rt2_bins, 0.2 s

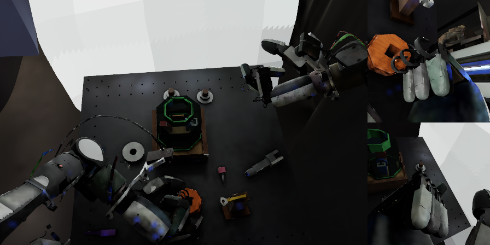R 614 -172 154, 89 22 -41, 43 -71 55, 46, tips 39 106 68, 42 35 74, 23 74 2, 36 73 -13, 47 71 -29. L 352 13 16, 24 -60 -76, -92 -38 1, 60, tips 33 -115 79, 31 -28 82, 25 -73 17, 41 -70 5, 56 -67 -8. Camera 160 47 690, 50 -6 -86, -13 -99 0

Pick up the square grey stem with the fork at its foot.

0 128 128 128 128 128 128 122 128 128 128 128 128 128 128 128 128 128 128 128 128 128 128 128 129 128 128 128 128 114 128 129 128 128 127 128 128 128 128 128 128 128 128 128 128
